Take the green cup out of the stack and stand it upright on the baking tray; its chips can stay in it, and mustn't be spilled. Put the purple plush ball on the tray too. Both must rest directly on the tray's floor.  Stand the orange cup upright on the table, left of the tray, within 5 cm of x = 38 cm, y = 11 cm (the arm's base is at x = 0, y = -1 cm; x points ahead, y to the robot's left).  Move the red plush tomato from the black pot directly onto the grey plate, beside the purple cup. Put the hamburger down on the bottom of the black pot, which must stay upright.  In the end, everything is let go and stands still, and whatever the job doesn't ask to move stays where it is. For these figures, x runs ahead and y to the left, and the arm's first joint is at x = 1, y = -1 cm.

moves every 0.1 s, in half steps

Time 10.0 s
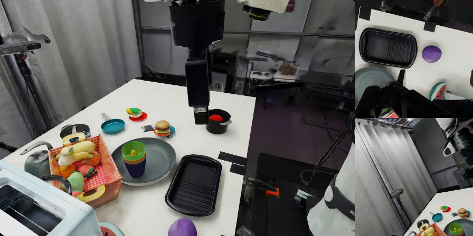C531 R509544326513599501485503401089e618459308

R499514499500510500500
R497528497501522501500
R493554496503542503500
R487576493503558506500
R487592490503572506500
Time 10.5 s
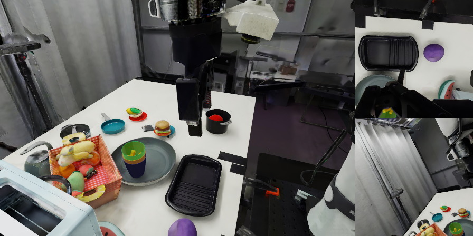C531 R509551326512599500466504406089e617459307

R487598490503578506500
R486600492504582507500
R486600492504582507500
R486600492504582507500
R487600493504582507500
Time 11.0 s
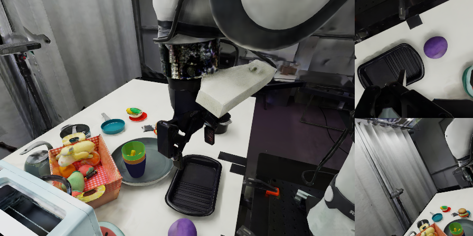C531 R506570324508600498425505434089e610458305

R487600493506584506500
R487600493504584504500
R484600493503584506500
R483600492503584506500
R484602493503584506500
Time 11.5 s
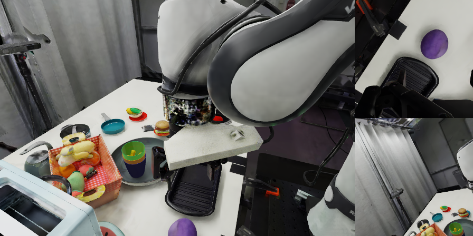C531 R504588323503600499402503480089e599456305

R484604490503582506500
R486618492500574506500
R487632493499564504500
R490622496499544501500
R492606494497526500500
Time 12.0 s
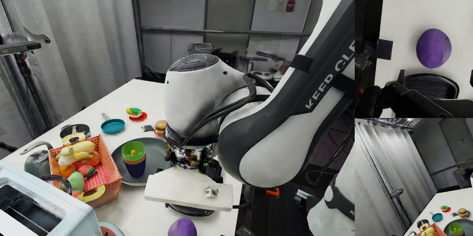C531 R503609322500600502402500519089e580457313

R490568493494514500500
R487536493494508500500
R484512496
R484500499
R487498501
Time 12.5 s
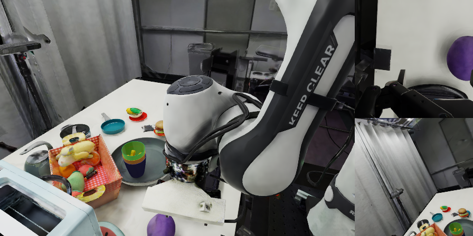C531 R503616321501600499403501523089e571459321

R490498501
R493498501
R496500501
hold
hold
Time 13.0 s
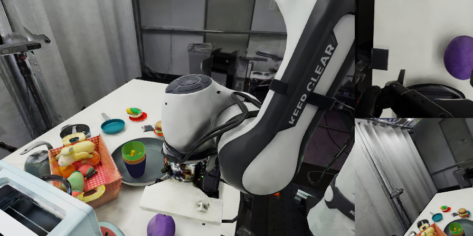C531 R502615321500600500403500524089e571459321

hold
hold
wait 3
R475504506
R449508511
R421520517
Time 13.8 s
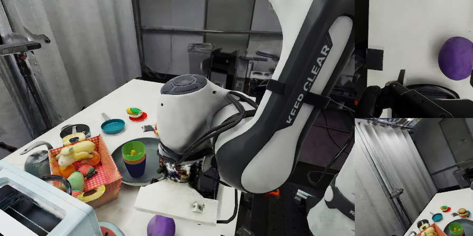C531 R498615322499600501403498523089e568460323

R407532523
R422562518
R445588510497502494500
R473608501499502493500
R487614496
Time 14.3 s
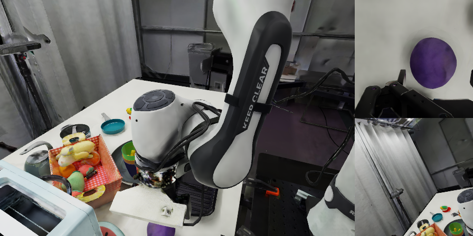C531 R487626325499600500403499524089e554468334

R492596494
R493574496
R492544500501500499460
R492520503503498500460
R493506504503498500460
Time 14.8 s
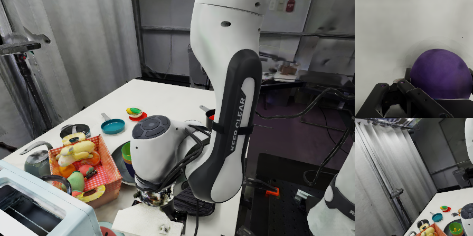C531 R486637324501600499403501524070e543476337

R496500504503498500460
R499500504503500500460
R500502503503500500460
R503480503503500500460
R506460500
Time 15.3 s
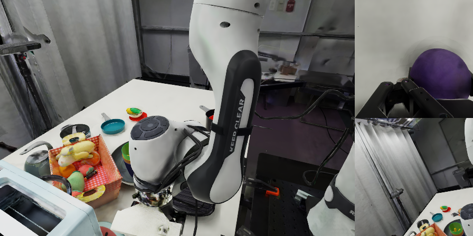C531 R485637324500600500403500524067e544475336

R510426501
R520396500
R528392503
R535400510
R538432510
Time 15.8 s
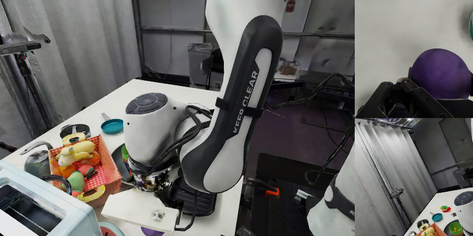C531 R484623324498600499403498525067e553468333

R537460508
R534480506
R528490506
R524492504
R517490503
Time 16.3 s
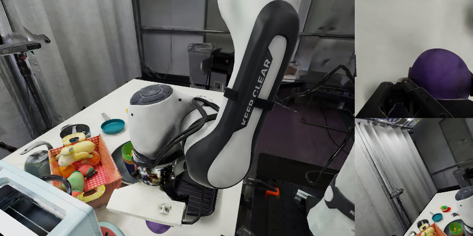C531 R487621324500600500403500524067e558465331

R510492501
R504494501
R501496501
hold
hold
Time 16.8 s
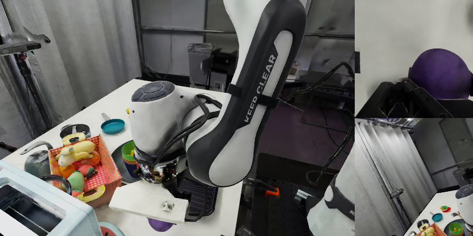C531 R488619325500600500403500524067e559464330

hold
hold
R506500520
R514498542
R533492583
R548488616
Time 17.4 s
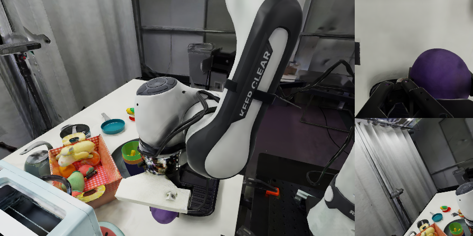C531 R491619332501600500403501524067e561464331

R572486634
R591488639
R599514613
R598540586503498506490
R568570548503498506490
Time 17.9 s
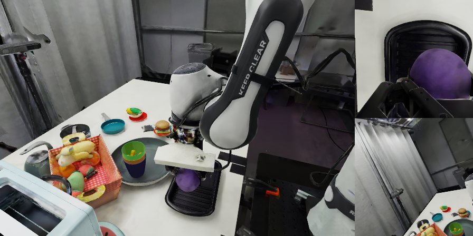C531 R508621355502600500403502525067e567462335

R540592523500496506490
R510588501
R493580490
R483556492
R480536497
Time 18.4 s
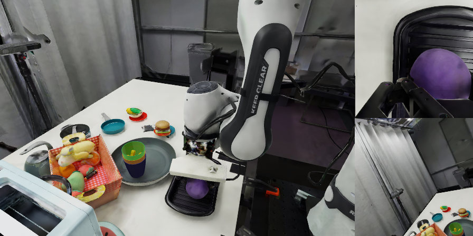C531 R513632356501600499403502523067e560467343

R480520500
R483514503
R486510503
R487512501
R489512500
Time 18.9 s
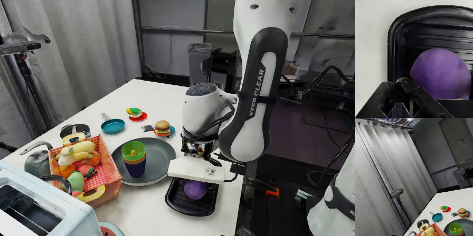C531 R512633356500600500403500523067e558468343

R493510499
R496506499
hold
hold
hold
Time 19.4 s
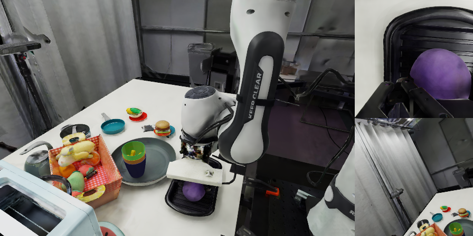C531 R511634356500600500403500523067e557470344

hold
hold
hold
hold
hold
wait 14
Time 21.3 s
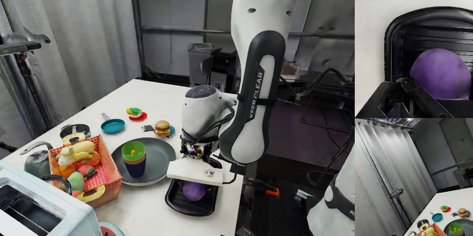C531 R511634356500600500403500523067e557469344

R500500500501500499522
R500500500501500499522
R500500500501500499522
R500500500501500499514
R500474503500502497505
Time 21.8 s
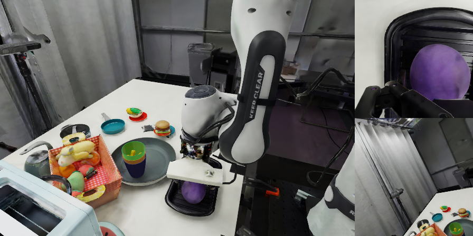C531 R511634356500600500403500523089e558468343

R501448501499504496500
R500398503499508493500
R503356506497510492500
R479338521497510489460
R455336534499510487460
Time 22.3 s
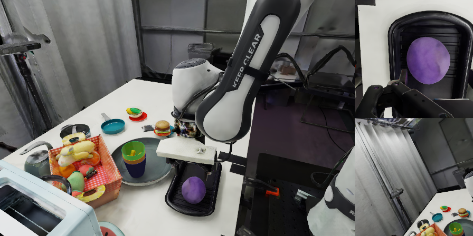C531 R508615358505600498405505530080e570461333

R408376552497510489460
R368418564493510490460
R342462571489512492464
R326492578486514489474
R323516581486514489485
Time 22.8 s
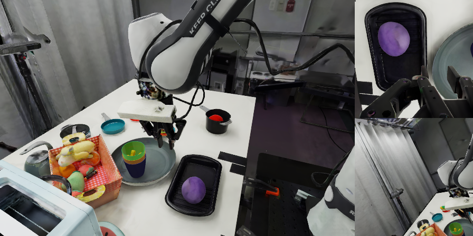C531 R487596370511599501407510536030e569461333

R323528581486512489495
R335540572486510492500
R343542564487508493500
R368542552489504494500
R390540542490502496500
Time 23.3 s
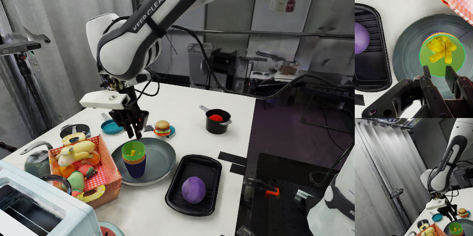C531 R462598382514599496409514539028e553474349

R424534525493502496500
R452528514494502497500
R470522504
R482518501
R486516500
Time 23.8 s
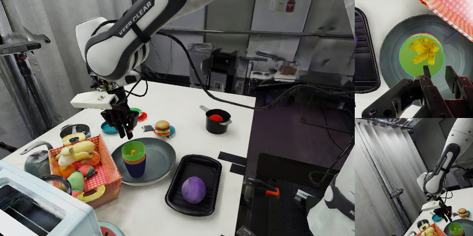C531 R456600385515599495410515540028e547480353

R487516499
R490516499
R492512497
R496508499
hold
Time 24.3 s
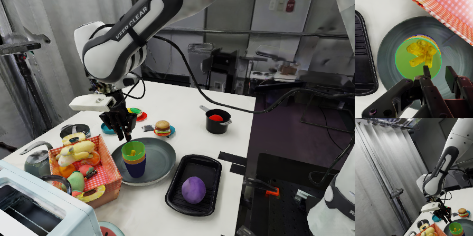C531 R454603385516599494410517540028e546483354

hold
R501494499
R501496499
R503496497
R503496497
R503498497
R503498497
R503498497
R503498497
R503498497
R503498497
R503498497
R504498499
R504498499
R504498499
hold
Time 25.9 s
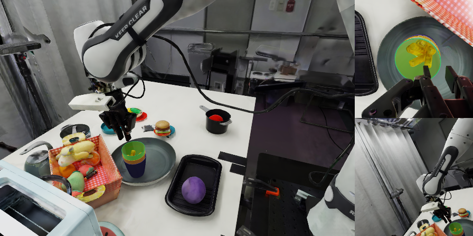C531 R454602385515599493410517540028e546483354

hold
hold
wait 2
R494520497
R492540494
R487554493
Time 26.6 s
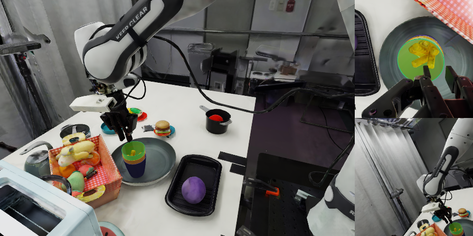C531 R456603384517598493410518540028e546483354

R480566494
R477554497
R479540501
R482526504
R484526504
R484526504
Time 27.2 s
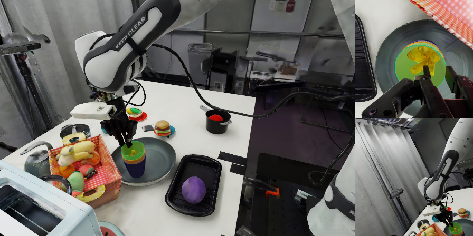C531 R455608383516598493410518539028e544485355

R484526504
R487524504
R492524503
R496522501
R497522500
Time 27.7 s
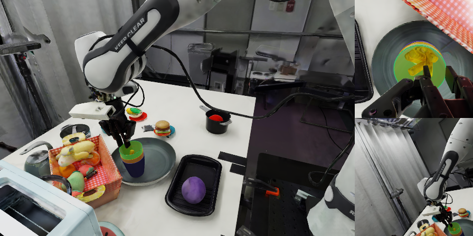C531 R453608384515599493409516539028e543485355

R499522501
R499522501
R499512501
R500502500
R500492500
R500484500
R500484500
R500484500
R500484500
R500484500
R503486500
R503488500
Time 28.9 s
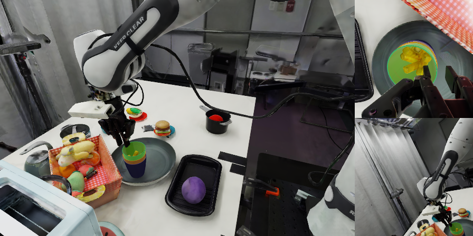C531 R453607384515599493410516539028e543485355

R501490499
R501496499
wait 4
R497510500
R496516501
R497522500
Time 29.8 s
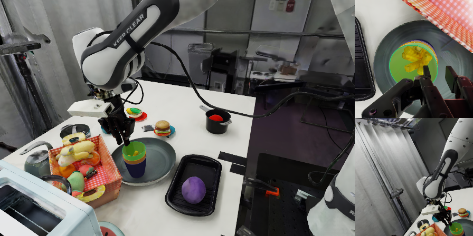C531 R453606384516599493410517540028e544485354

R497528500
R497532500
R499532501
R496526504
R494520506
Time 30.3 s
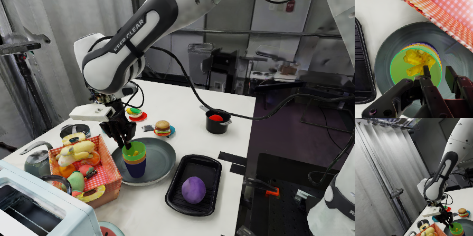C531 R454609382517598492410519540028e543486355

R492516506
R490514507
R490514507
R492514508
R493512507
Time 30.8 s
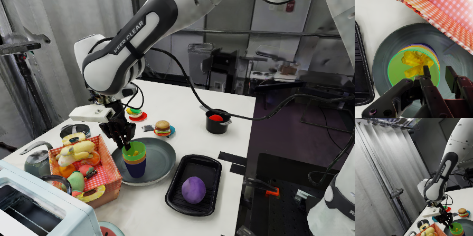C531 R453610383516598492410518540028e543486355

R499510507
R500506506
hold
hold
hold
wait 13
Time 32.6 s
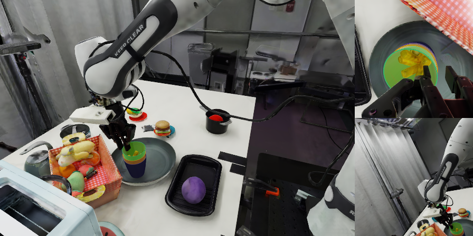C531 R453611383515599493410517540028e542487355

R501498499500500500472
R501500499500500500472
R501500499500500500476
R500500500500500500486
R500502500
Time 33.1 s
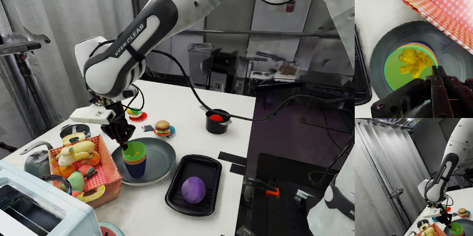C531 R453611383515599493410517540003e542486355

hold
R501486499
R503472497
R506446497
R507426496
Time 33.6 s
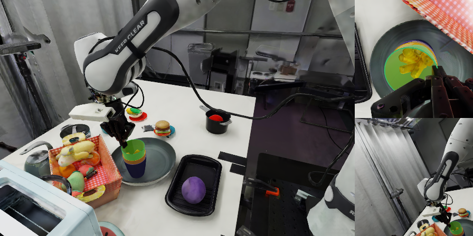C531 R453608384514599495409515540003e544485354

R510406493
R511394489
R510406484493500499497
R507422482492500497497
R506452480490498499497
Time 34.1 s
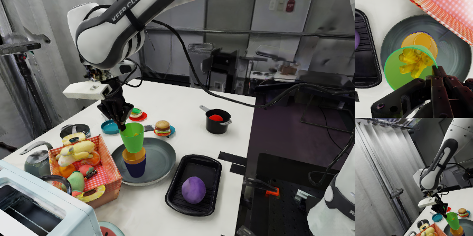C531 R454591385514599498410514542003e548478350

R504478482490496499497
R503492483490496499497
R503500483489496497497
R503498483489496497497
R500498483490496499497
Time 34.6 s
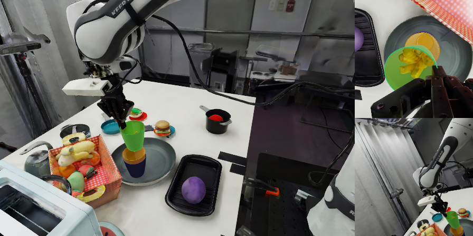C531 R454590384515599496410515541003e549477349

R497498489492498500497
R496496493494500500497
R496496499
R496498501
R496500504
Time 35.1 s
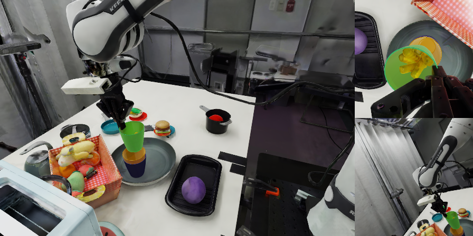C531 R454589383515599494410517540003e549477349

R497502503
R497504503
R497504500
R497504500
hold
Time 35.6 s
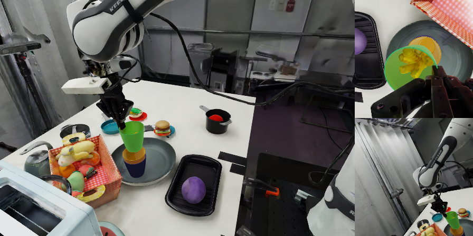C531 R454589383515599493410517540003e549477350

hold
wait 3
R527500499
R555500499
R603502496
R644500494
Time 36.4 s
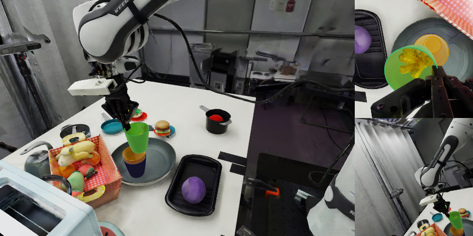C531 R460591383517598492410519540003e551475349

R673504492
R690506489504498504497
R695514486506498506497
R697518487507498504497
R681538489507500504497
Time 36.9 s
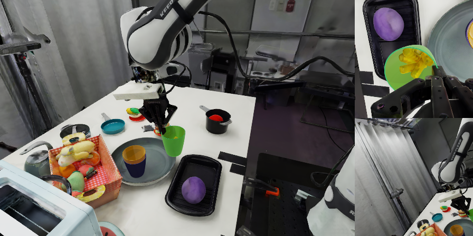C531 R490595383518598490410520539003e565465342

R664556489508500506497
R620580490507500507497
R582598492506500506497
R545602494506500506497
R524604501504498504497
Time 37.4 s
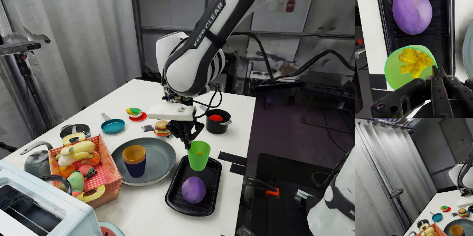C531 R507610380516598491410518540003e569463340

R511586506506498503497
R507568507507500501497
R504542507507500501497
R500520508507500501497
R499506510507500501497
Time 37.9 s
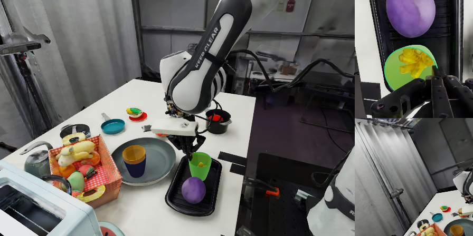C531 R509620380516598490410518539003e564467347

R499500510507500501497
R501500510507500501497
R503502508507500501497
R503502506507500501497
R503502503
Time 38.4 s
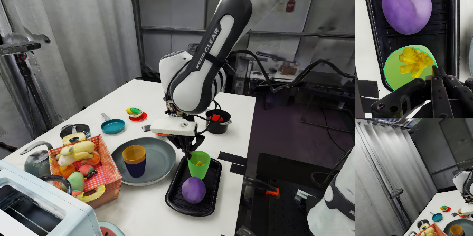C531 R508620381515599492410517540003e564467346

R504502499
R506500497
R504498499
R503496500
R503496500
R503496500
R503496500
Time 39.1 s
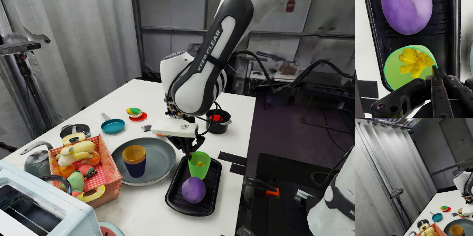C531 R508621381515599493410516540003e564467346

R503496500
hold
hold
hold
hold
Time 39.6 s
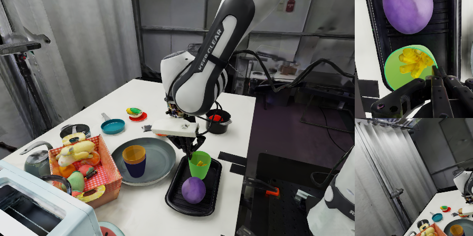C531 R509620381515599493410516540003e564466346

hold
hold
R500502500500500500525
R500500500500500500525
R500500500500500500522
R500500500500500500512
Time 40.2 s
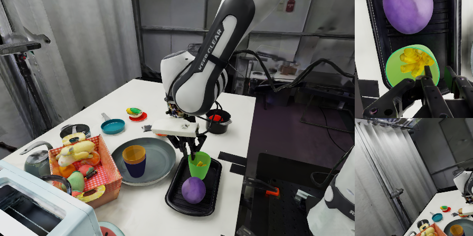C531 R509620381515599493410516540027e565466345

R501476499
R501452499
R492406497
R483368492
R431384490496498499510
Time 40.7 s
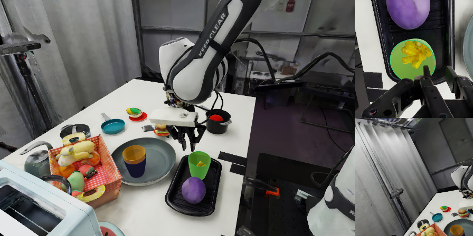C531 R507609383515599496410515541029e568463340

R381412492496498499510
R342458492493498499507
R320494493490502499500
R312522499489502497500
R312536507490502496500
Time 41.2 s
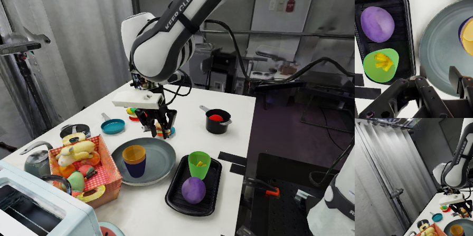C531 R481598382512599497409513539038e562466341

R323546513492502494500
R335550513493502493500
R366550513493502493500
R391548513494502494500
R432538511496502493500
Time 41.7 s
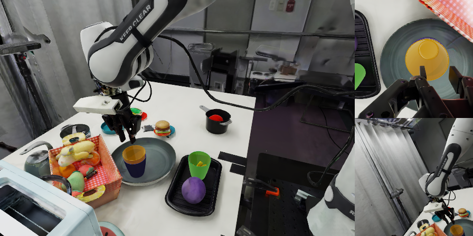C531 R456603383513599495409514539038e547479349

R460526508497502494500
R480516506497502494500
R489510503497502494500
R493508501497502494500
R494510500497502494500
